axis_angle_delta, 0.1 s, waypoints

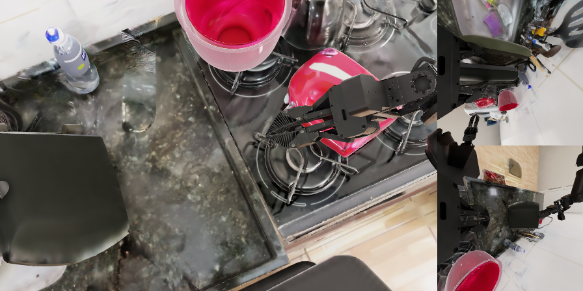R 352 -136 242, 26 76 -60, 97 -22 14, 0. L 442 301 239, 38 -65 -66, -2 -72 70, 52. Camera 153 51 1039, 26 -12 -96, -41 -91 0

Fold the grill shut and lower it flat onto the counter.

right position: 0.1 0.0 0.0; rotation: 0.37 -0.55 0.75 0.6
left position: 0.0 3.5 -1.7; rotation: -1.00 0.05 0.05 8.7; gripper: 1.0
